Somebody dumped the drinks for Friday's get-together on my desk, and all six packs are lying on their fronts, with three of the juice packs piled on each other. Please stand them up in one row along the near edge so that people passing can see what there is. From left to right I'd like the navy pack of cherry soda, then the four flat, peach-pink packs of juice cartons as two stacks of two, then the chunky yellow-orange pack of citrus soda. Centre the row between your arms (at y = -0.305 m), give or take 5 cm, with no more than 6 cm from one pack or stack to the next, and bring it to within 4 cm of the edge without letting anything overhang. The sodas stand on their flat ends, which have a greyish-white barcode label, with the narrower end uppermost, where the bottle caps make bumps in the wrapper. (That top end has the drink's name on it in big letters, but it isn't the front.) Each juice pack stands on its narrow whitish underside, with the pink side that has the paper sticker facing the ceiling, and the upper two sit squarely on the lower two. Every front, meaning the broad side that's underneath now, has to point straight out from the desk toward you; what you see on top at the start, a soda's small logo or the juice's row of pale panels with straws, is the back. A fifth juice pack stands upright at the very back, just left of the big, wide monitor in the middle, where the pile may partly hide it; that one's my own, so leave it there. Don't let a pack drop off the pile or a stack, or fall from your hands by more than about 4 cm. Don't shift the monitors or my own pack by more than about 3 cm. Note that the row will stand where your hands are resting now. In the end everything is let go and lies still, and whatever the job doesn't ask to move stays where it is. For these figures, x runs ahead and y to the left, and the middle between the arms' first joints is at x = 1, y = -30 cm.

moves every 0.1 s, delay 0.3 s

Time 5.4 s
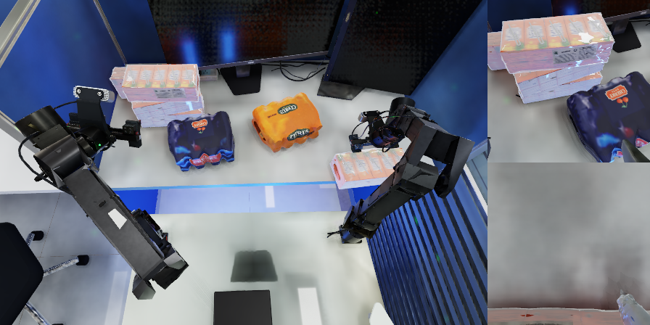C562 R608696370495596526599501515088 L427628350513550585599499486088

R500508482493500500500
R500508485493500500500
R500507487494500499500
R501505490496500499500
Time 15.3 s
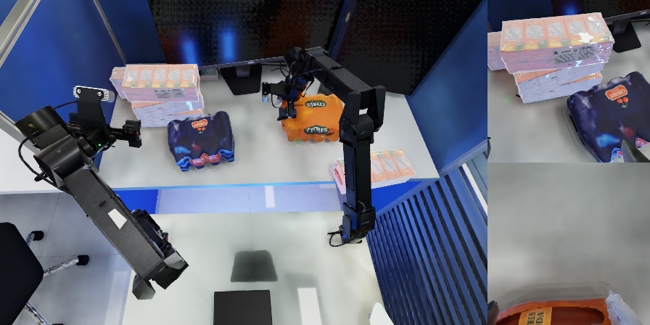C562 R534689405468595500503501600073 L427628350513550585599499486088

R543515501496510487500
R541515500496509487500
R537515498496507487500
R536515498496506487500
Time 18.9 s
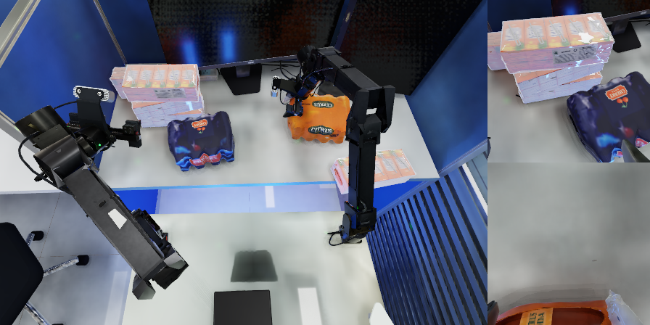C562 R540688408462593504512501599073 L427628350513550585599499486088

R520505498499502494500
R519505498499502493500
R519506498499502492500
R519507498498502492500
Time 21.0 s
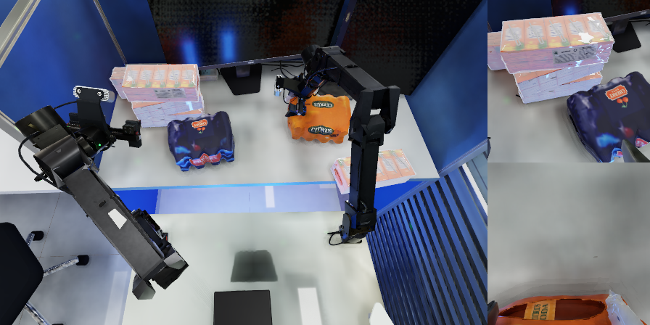C562 R542687407460591504511501599073 L427628350513550585599499486088

R508508503499503489500 L491532518498516517484
R505506505499504488500 L488545524498522524484
R503495506499503490500 L490555525499528529492
R501484505499503494500 L494558524500531530500
R499471502500502497500 L500560519502533530500
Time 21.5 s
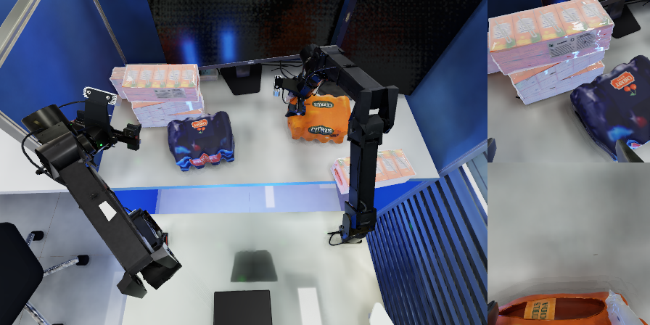C562 R542687407464593504512501599073 L426637354519555581595509471076

R494464500 L504561515503534529500
R496458497502503504516 L507558509504534527500
R499455496503507506516 L509556504504533525500
R512449492506515508509 L508541501504526519500
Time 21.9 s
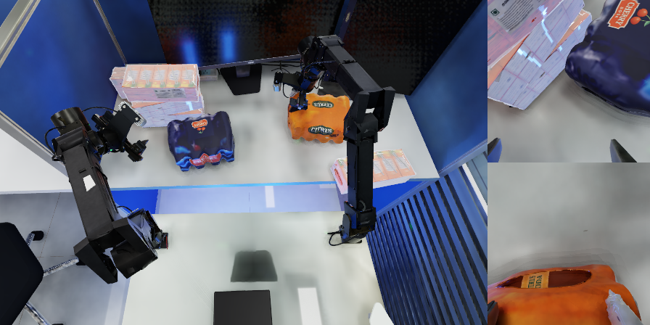C562 R546681409476597504517501599073 L425661361531566569569535436072

R522444489509521508500 L505527500504518513500
R527444485511524509500 L502512501503510507500
R526448483512525509500 L500505500501504503500
R525451478513526510500
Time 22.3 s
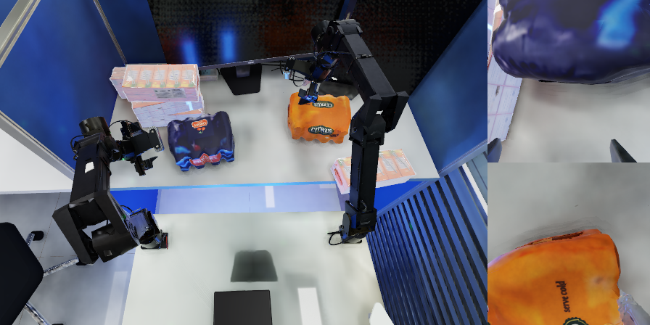C562 R554666406477597510532498595087 L429681362537573557530549418072

R525452474514526510500
R524456469515527510500
R523459465516528510500
R520465461517529511500
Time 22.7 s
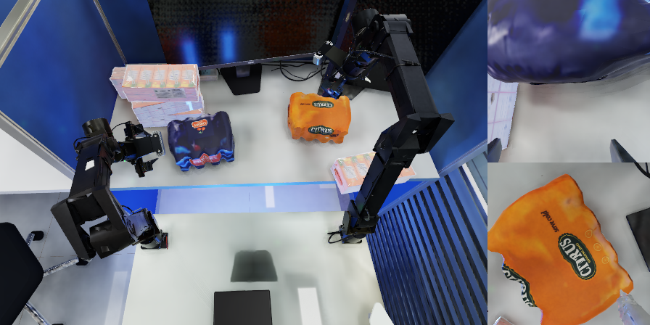C562 R571648396481594529565490575087 L429683362538573557523552418072

R519469458519530512500
R515476458520529512500
R511480460520527511500
R504486474517518509500
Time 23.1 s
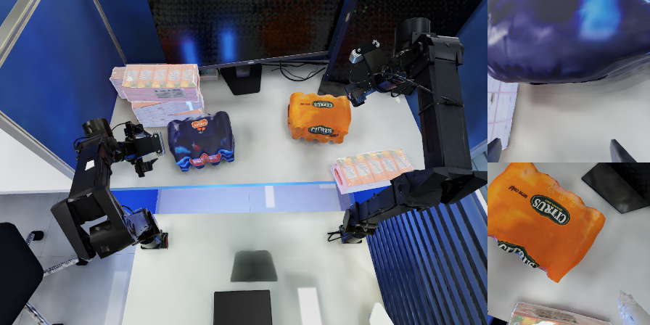C562 R586636378492586550591485540087 L429683362538573557523552418072

R500489487514511508500
R495491500509503506500
R491490507507498504500
R489490510506495503500
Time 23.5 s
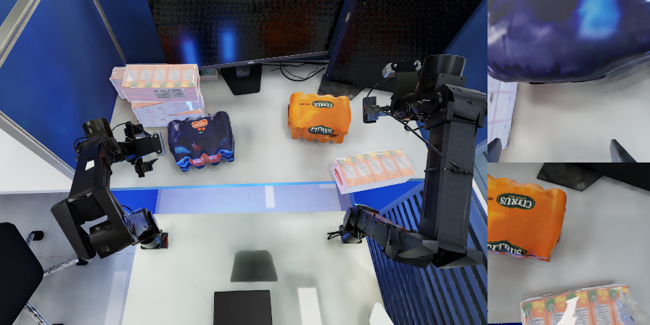C562 R594632361507576564599489502087 L429683362538574556523552417072

R489490510506494502500
R489491510506494502500
R489490510506494502500
R492493507505496502500
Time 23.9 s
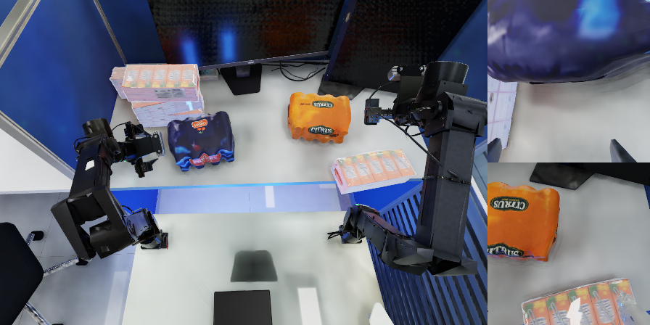C562 R595632360509575565600491497087 L429683362538574556523552417072

R495495504503497502500
R497497502
R498499501
hold
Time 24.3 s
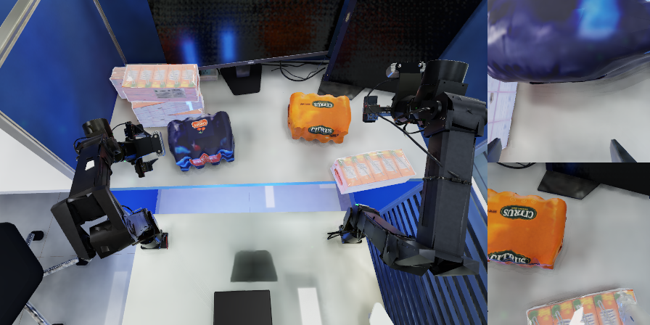C562 R592631362505572569600493500087 L429683362538574556523552417072

hold
L501502503
L502504506
L505512512
L508517516
